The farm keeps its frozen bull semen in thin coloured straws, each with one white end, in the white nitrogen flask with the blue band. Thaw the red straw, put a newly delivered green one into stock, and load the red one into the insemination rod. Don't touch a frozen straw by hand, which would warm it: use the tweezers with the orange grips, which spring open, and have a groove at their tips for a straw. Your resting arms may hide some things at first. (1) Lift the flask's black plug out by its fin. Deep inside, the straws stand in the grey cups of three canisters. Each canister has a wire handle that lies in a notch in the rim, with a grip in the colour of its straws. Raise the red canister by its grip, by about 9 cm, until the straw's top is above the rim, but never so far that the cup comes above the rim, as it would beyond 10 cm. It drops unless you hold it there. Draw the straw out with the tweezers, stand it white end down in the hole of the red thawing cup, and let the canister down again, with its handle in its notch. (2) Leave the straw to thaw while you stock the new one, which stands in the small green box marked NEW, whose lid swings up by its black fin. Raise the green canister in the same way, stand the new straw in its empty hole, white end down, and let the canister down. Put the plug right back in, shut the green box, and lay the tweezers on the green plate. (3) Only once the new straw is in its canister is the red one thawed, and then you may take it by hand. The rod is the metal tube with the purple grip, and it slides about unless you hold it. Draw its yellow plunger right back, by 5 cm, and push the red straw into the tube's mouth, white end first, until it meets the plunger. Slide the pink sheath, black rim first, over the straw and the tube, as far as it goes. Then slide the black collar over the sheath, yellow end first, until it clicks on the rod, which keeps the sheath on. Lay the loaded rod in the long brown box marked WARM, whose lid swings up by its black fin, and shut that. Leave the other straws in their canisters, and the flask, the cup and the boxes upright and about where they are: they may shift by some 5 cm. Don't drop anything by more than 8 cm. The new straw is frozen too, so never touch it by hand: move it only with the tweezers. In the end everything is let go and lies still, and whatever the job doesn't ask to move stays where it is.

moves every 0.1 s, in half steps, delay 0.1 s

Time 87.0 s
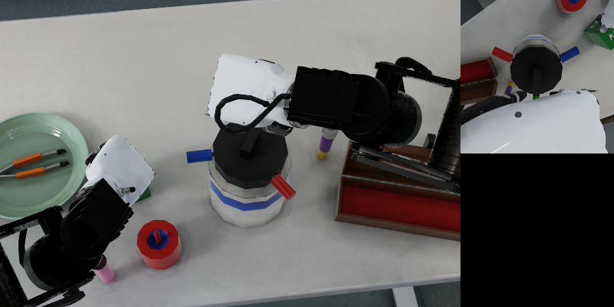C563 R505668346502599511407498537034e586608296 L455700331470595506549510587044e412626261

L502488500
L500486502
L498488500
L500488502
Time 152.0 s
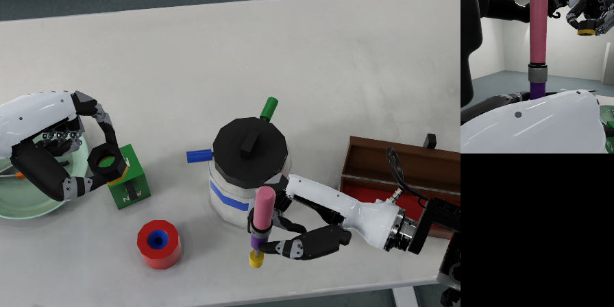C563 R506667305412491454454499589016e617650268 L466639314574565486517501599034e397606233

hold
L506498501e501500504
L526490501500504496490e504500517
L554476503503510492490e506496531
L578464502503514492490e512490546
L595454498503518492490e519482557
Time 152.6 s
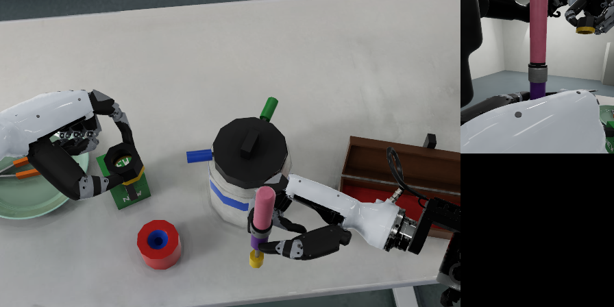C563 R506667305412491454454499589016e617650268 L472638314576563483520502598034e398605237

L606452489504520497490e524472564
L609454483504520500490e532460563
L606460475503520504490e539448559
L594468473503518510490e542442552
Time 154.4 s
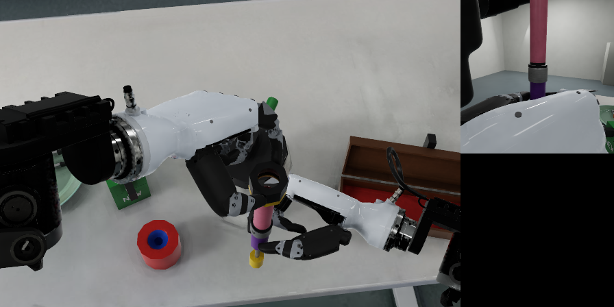C563 R506667305412491454454499589016e617650268 L507630305565570470539503592034e412588256

L498528498
L500530500
L500532500
L500532498
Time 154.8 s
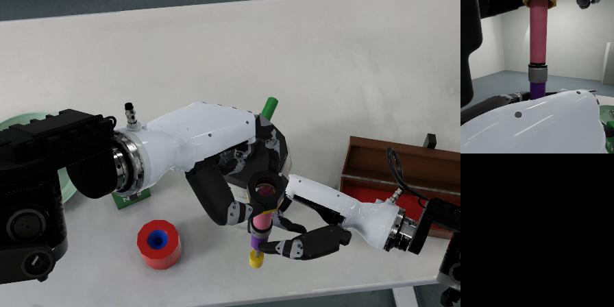C563 R506667305412491454454499589016e617650268 L507636305565570471539502592034e411590256

L500530498
L500530498
L500532498
L502532498
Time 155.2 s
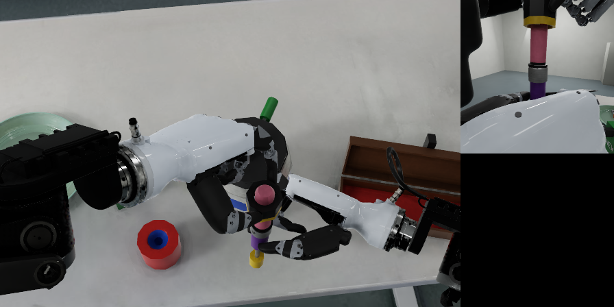C563 R506667305412491454454499589016e617650268 L507641305565570471539502592034e411592258

L502530498
L500518498
L500516498
L500520498
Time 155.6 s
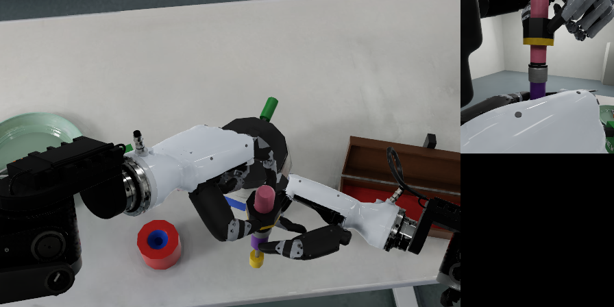C563 R506667305412491454454499589016e617650268 L507646305565570471539502592034e411594259

L500522498
L500518498
L500516498
L500516498
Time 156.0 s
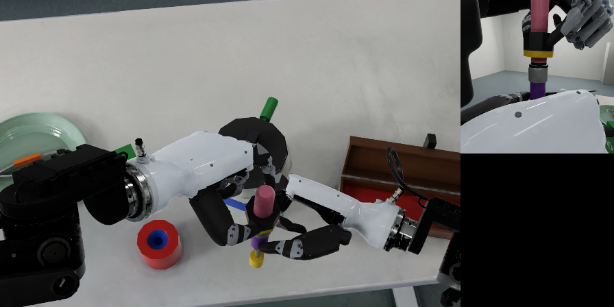C563 R506667305412491454454499589016e617650268 L507649305565570471539502592034e411595260

L502514498
L502512500
L500512500
L500512500
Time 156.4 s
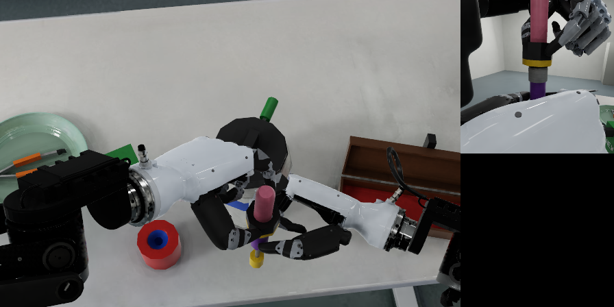C563 R506667305412491454454499589016e617650268 L507652305565570471539502592034e411596260

L500512500
L500510500
L500510500
L500510500
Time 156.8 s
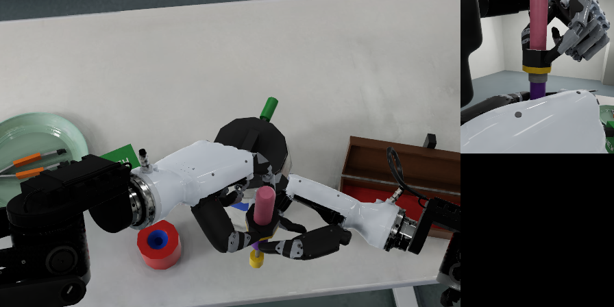C563 R506667305412491454454499589016e617650268 L507654305565570471539502592034e411597261

L500510500
L500510500
L500510500
L500510500
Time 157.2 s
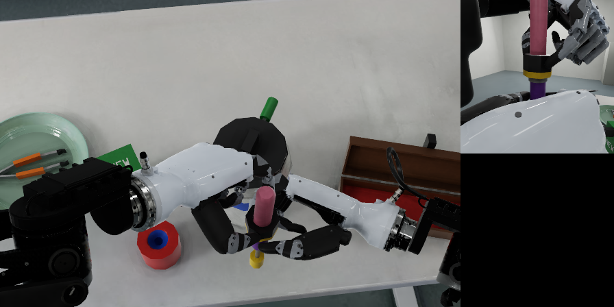C563 R507667305412491454454499589016e617650268 L507655305565570471539502592034e411598261

L500510500
L500510500
L500510500
L500506500
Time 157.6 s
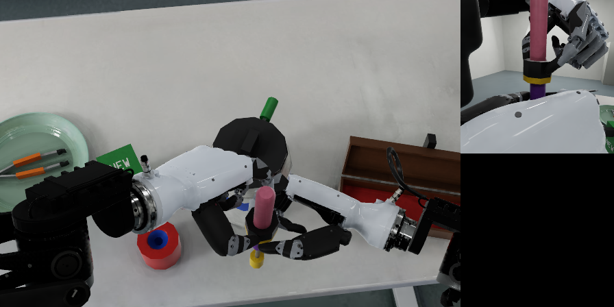C563 R507667305412491454454499589016e617650268 L507657305565570471539502592034e412599261

L500506500
L500504500
L498504498
L498504498
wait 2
L498502500500500502528
L498502500500500502528
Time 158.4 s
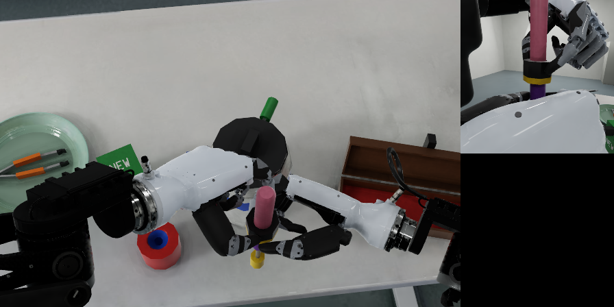C563 R507667305412491454454499589016e617650268 L507657305565570471539502592034e412599262

L500502500500500500516
L502496500500500498505
hold
hold
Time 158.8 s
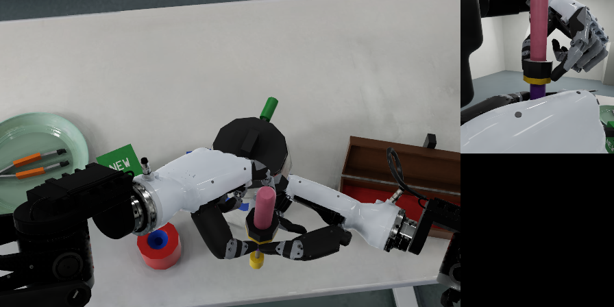C563 R507667305412491454454499589016e617650268 L507658305565570471539502592049e411599261

hold
L493494505
L485490508
L478486511
L476486513
L485490510
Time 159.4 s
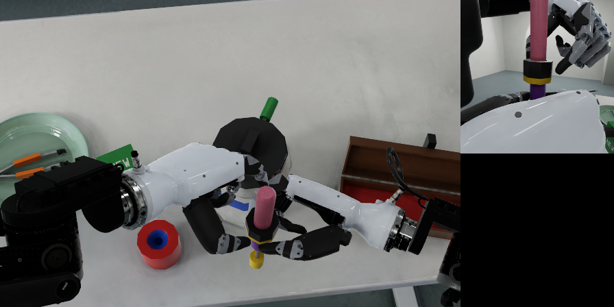C563 R507667305412491454454499589016e617650268 L504656306565570470540503592049e410598260

L485492508
L485490506
L485492508
L487492508
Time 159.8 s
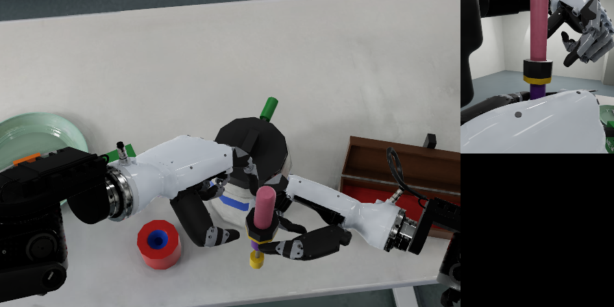C563 R507667305412491454454499589016e617650268 L501654307565570470539502592049e409598258

L485492508
L485490508
L491492505
L491494505
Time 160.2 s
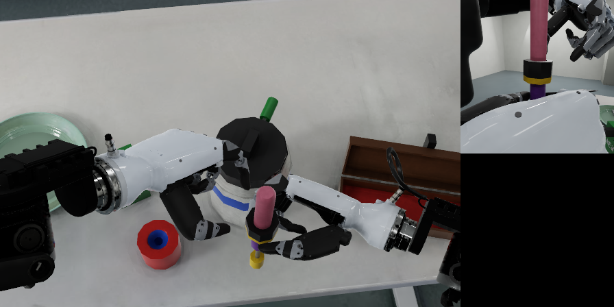C563 R507667305412491454454499589016e617650268 L499653308565570470539502592049e408597256

L491494505
L489494507
L491494505
L491494505
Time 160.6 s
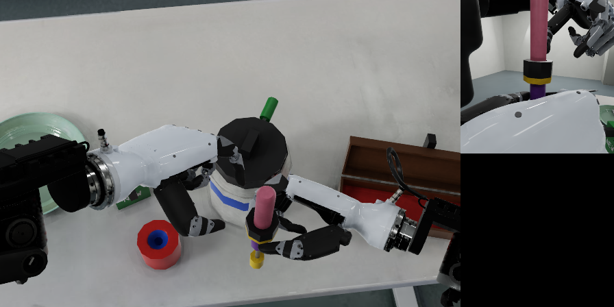C563 R507667305412491454454499589016e617650268 L497652309565570470539502592049e407597255

L491494505
L491494505
L491494505
L491494505
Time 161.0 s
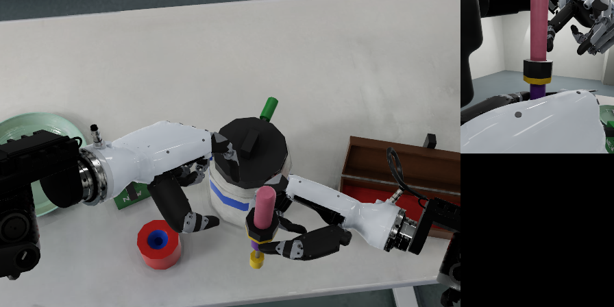C563 R507667305412491454454499589016e617650268 L496651310565570470539502592049e407596254

L493496505
L493496505
L492494503
L491494505
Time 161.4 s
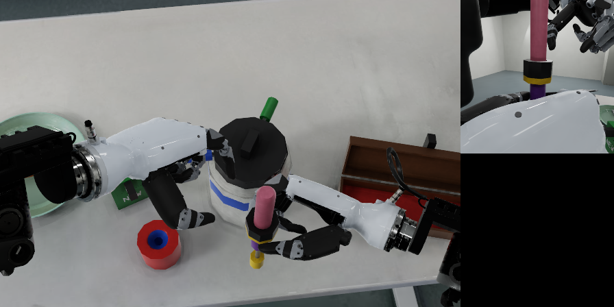C563 R507667305412491454454499589016e617650268 L495651310565570470539502592049e407596254

L491494505
L496496503
L498498502
hold
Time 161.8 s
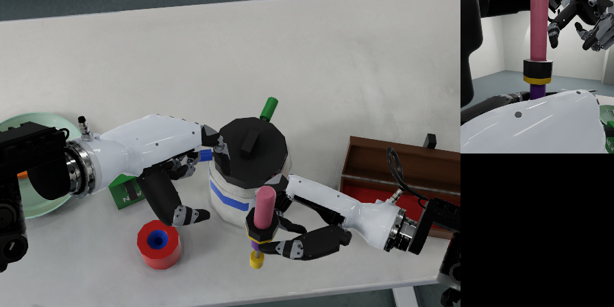C563 R507667305412491454454499589016e617650268 L493650311565570471539502592049e406596253

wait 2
R498502500500498498490e500496504
R495504495503496492490e500486512
R490506487506494487490e501474524
R488508484510492481490e500458534
R492512487513490475490e499446540
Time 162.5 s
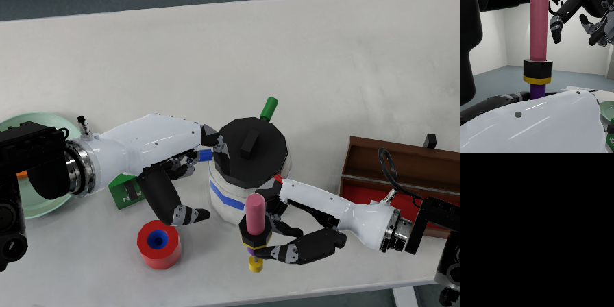C563 R505668303413498451451500587016e616647271 L493650311565570471539502592049e406596253

R497514490516492472490e499434544
R508518497520494468490e499422542
R521520507521498464490e499412538
R536520519521502462490e498406530
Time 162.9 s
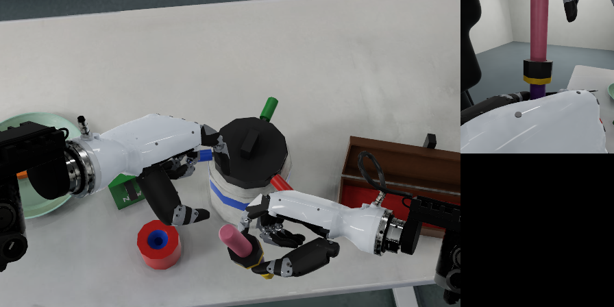C563 R505674300417521448447503585016e616634279 L493650311565570471539502592049e406596253

R549518528523506463490e500404520
R560512540523510465490e501404510
R569504547522514467490e502408502
R572496551522518470490e503414492
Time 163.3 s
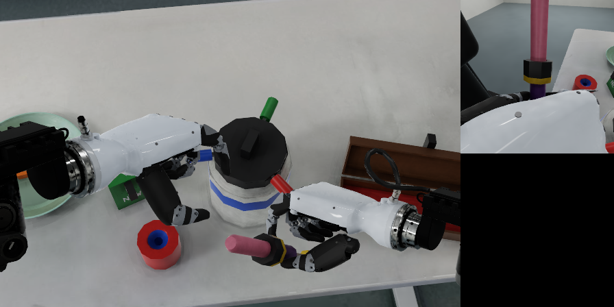C563 R516680305424549457453506588016e616616283 L493650311565570471539502592049e406596253

R570490551519518474490e501424488
R567484547517518478490e502436484
R558482539514516484490e504448482
R543484530511514489490e504462486
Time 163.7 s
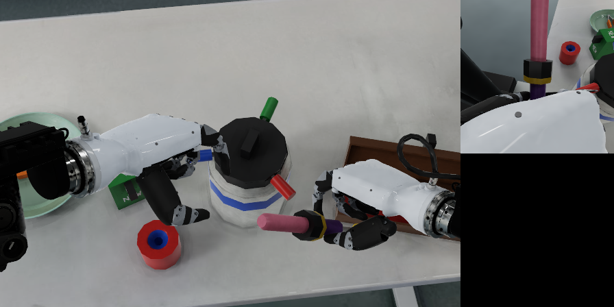C563 R530680314430566472466503594016e616602281 L493650311565570471539502592049e406596253

R526488519507508493490e501478490
R511494507e503490494
R504498502
hold
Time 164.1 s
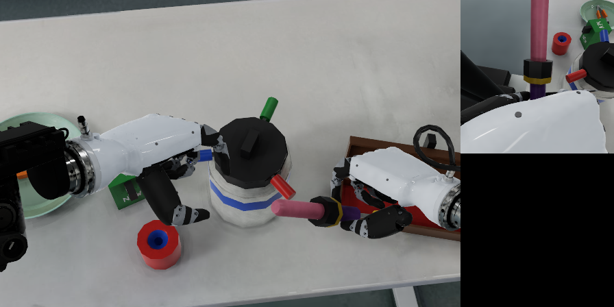C563 R534678317432570478470500595016e616598280 L493650311565570471539502592050e406596253

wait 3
R508514501497504496490e496500503
R524548505490508487490e475496519
R545586510483514472490e447492538
R570608517483520458490e421490549
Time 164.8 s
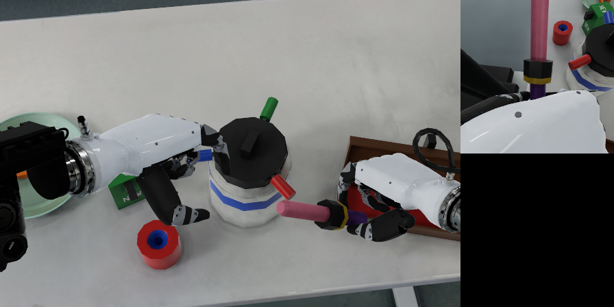C563 R539685317436574478476508597016e612597282 L493650311565570471539502592050e406596253

R595608528487522446490e401488550
R614588542495524441490e388488544
R619554561507522440490e385488534
R606520570515516445490e394490523
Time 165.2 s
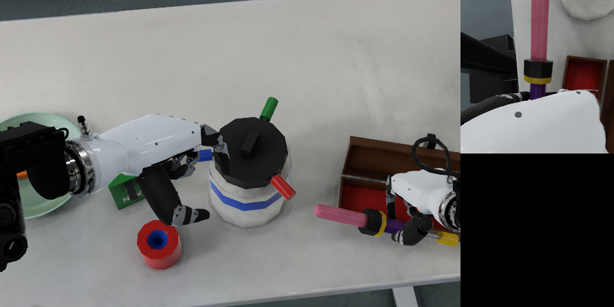C563 R561705324464591481502521598016e595595290 L493650311565570471539502592050e406596253

R580494566515510458490e414494511
R543488546511504475490e445496505
R513492522505500489490e476498501
R499498506
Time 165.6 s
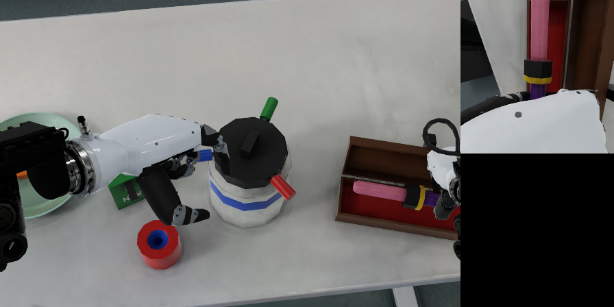C563 R576706334487599491513511599017e580594293 L493650311565570471539502592050e406596253

hold
hold
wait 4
R498512500
R498524502502500502490
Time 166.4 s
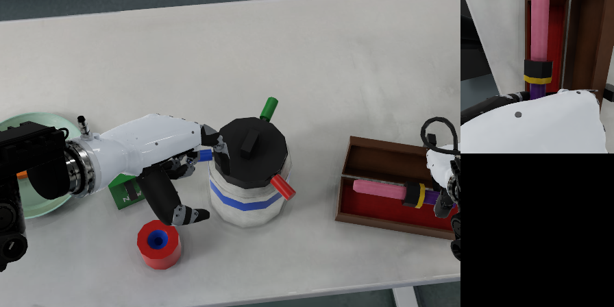C563 R576706335488599492513510599017e579595293 L493650311565570471539502592050e406596253

R498532498
R500532496
R498532498
R498530498
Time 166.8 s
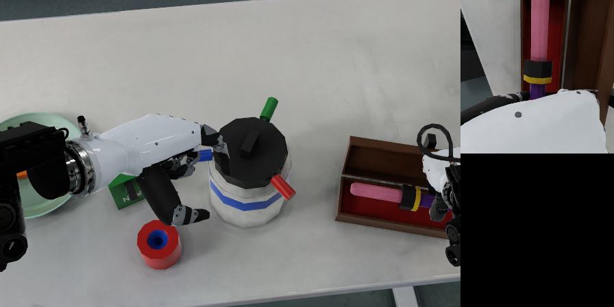C563 R576711335487599493514509599017e579599295 L493650311565570471539502592050e406596253

R499530496
R499528496
R499524496
R498520498
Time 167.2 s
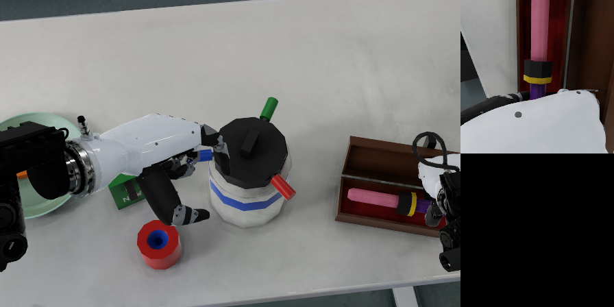C563 R576716335487599493514509599017e578604296 L493650311565570471539502592050e406596253

R498512498500500502520
R498506498500500502520
R500502498500500500515e492500501
Re492498501
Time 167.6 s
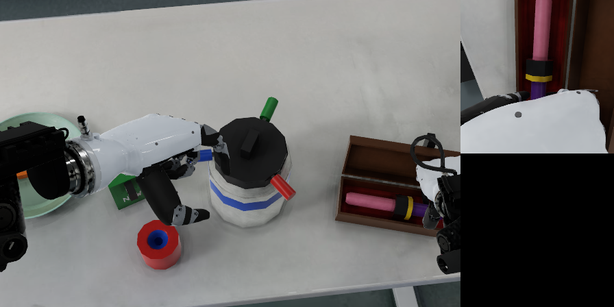C563 R576718335487599493514509599024e578606296 L493650311565570471539502592050e406596253

hold
hold
hold
R500486498
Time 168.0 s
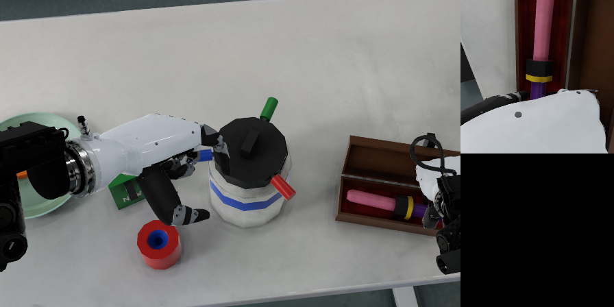C563 R576718335487599493513509599025e578605296 L493650311565570471539502592050e406596253

R500472498
R501448506499500506506
R503432510499502512506
R506418519501506522510
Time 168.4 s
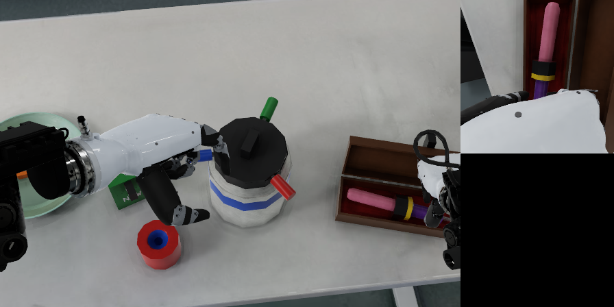C563 R575711334484598491512511599027e580599294 L493650311565570471539502592050e406596253

R505416525500508530509
R507424537500510532512
R508434551500510532510
R508454562500508530512
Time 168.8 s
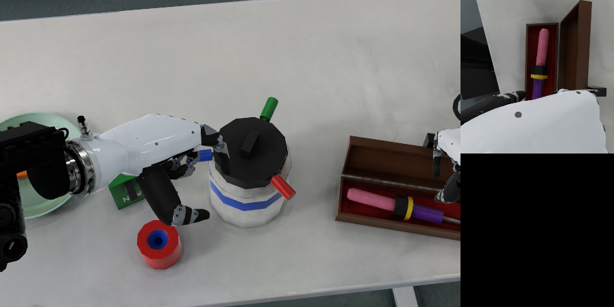C563 R575697339465593489513516598038e591589289 L493650311565570471539502592050e406596253

R510472562501508524509
R510488546500506516506
R508500535500504514507
R506506529500504512507
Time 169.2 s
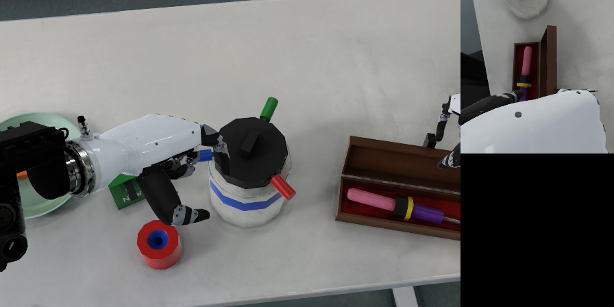C563 R576692350450586491514518597046e598591288 L493650311565570471539502592050e406596253

R507510525499504510505
R503508521499504508500
R504506515499502506500
R503508510499500506500
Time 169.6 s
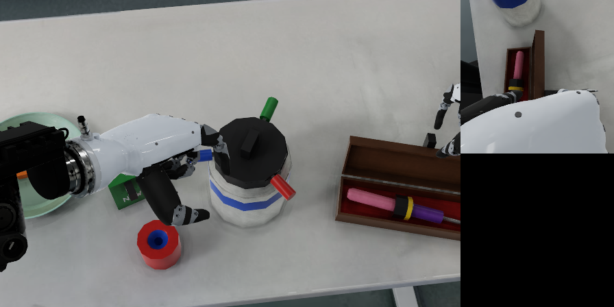C563 R577693355444583492514519597049e599596289 L493650311565570471539502592050e406596253

R502508512
R502510512500502504500
R499510512499502506500
R499508508
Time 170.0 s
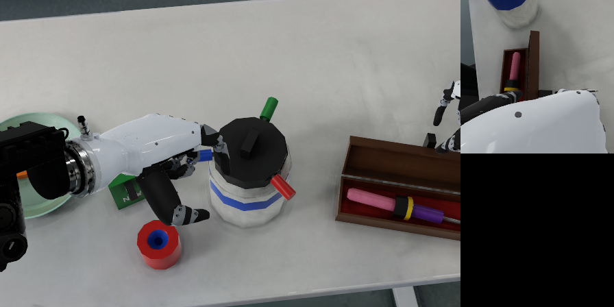C563 R577694357441580492514520597049e599598290 L493650311565570471539502592050e406596253

R500504502
hold
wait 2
Re525512491
Re551526482
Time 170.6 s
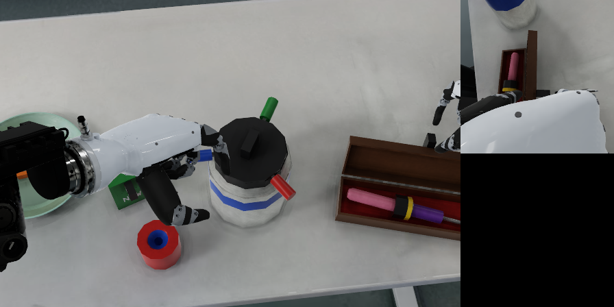C563 R576695358440580492514520597049e601601290 L493650311565570471539502592050e406596253

R512504498e561538477
R514504500e560546475
R520506499e558554471
R536510499499506494500e559562467
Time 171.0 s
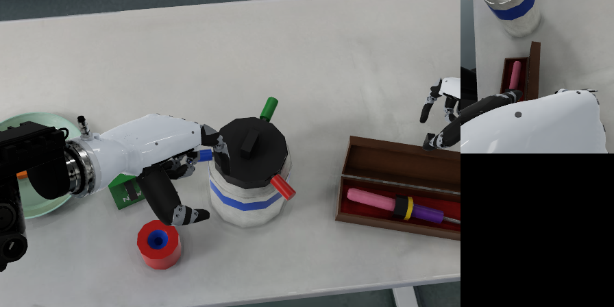C563 R572694358438578491511520597049e609606287 L493650311565570471539502592050e406596253

R543510497499506492500e555570465
R538504503501506492500e553582460
R542502505501506490500e550598456
R549500508503506488500e546614451
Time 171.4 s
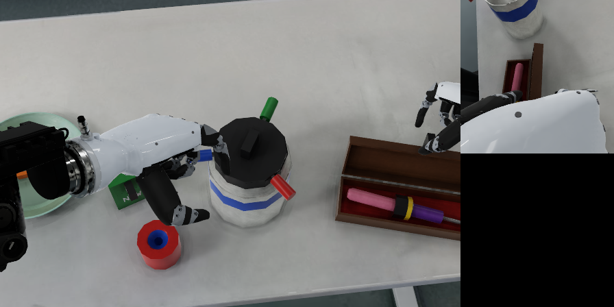C563 R570695357436576489510522597049e614613285 L493650311565570471539502592050e406596253

R555498511504508486500e541630447
R565496514504510486500e537624446
R572496517506512485500e534610450
R580494518506514485500e532598454
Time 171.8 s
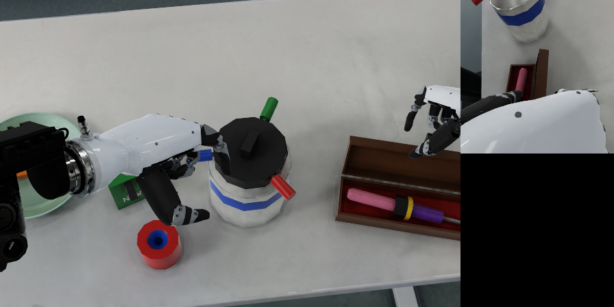C563 R566695355435575486506524597049e615620283 L493650311565570471539502592050e406596253

R588494521506516483500e530584455
R594494522506518483500e527570459
R596496522506518483500e525558463
R596496522506518481500
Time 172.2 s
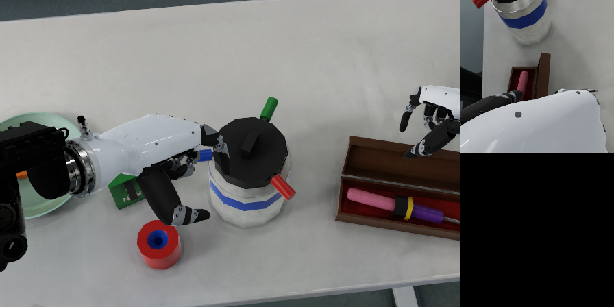C563 R565695355435574485505524597049e616626281 L493650311565570471539502592050e406596253

R594498520506518481500
R584492521506514483500e517526476
R576488522508512485500e515526478
R576496520506514483500
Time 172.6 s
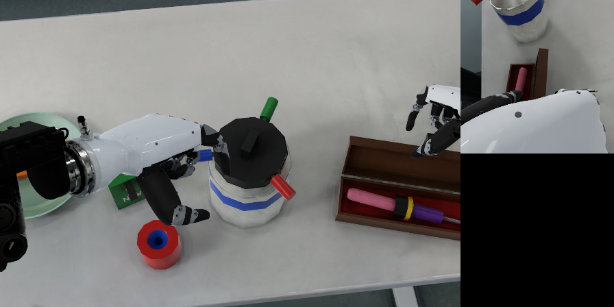C563 R567695356435575486507524597049e617629280 L493650311565570471539502592050e406596253

R580496518504514482500
R578490522506514483500
R556490517505510489500
R532490514505506493500
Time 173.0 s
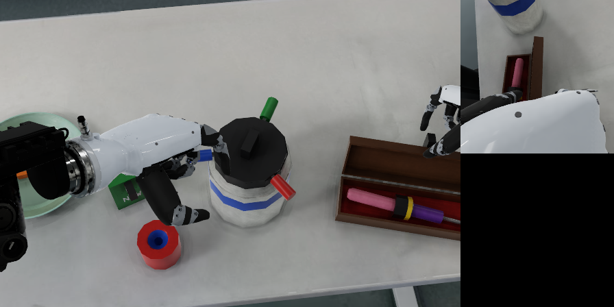C563 R574696356439578489512523597049e618631278 L493650311565570471539502592050e406596253

R519490510504504497500
R511494507
R506496503
R502496502
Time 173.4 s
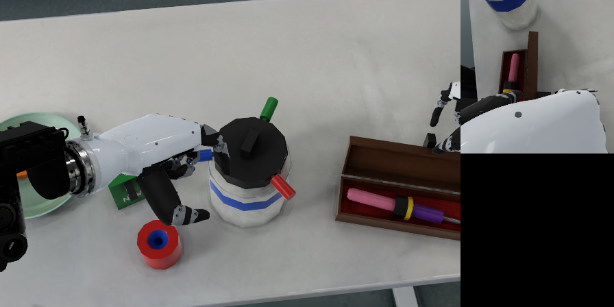C563 R577695357440579492514521597049e619631278 L493650311565570471539502592050e406596253

hold
hold
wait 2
R500512498
R499524496
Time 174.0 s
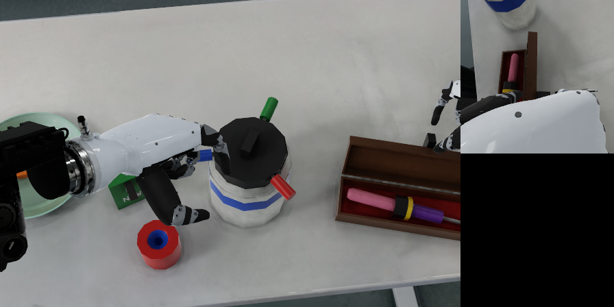C563 R577695358440580492515520597049e619632277 L493650311565570471539502592050e406596253

R497530494
R495532491
R495524489
R494518487502498500500
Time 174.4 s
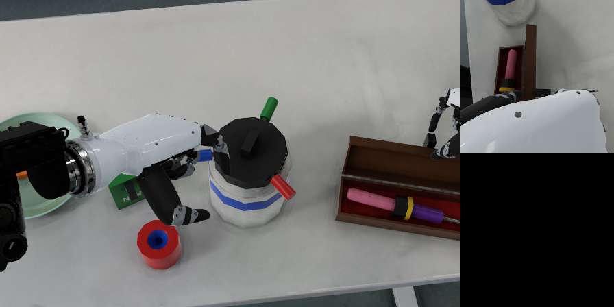C563 R577700357440580493515520597049e619633277 L493650311565570471539502592050e406596253

R494504483506498501500
R499494480510500501500
R501488476514500502500
R499488474516500500500
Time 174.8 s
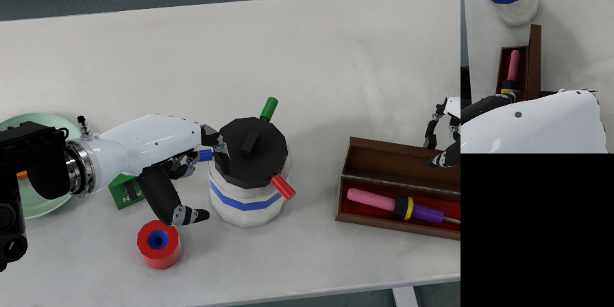C563 R575700354439579497514514598049e622634273 L493650311565570471539502592050e406596253

R500492470518500500500
R500494470518500502500
R502498468520500502500
R500500468520500500500
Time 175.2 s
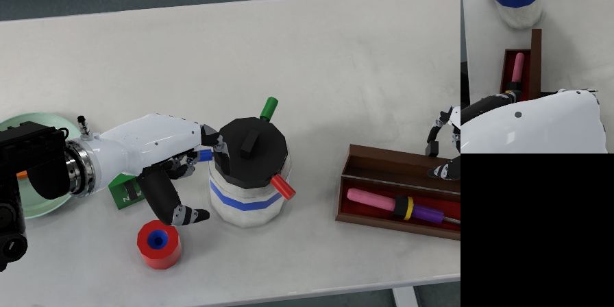C563 R575697349438578509514500599049e627633266 L493650311565570471539502592050e406596253

R499504464522500501500
R499506464524500503500
R499514462524498503500
R499518464524496503500
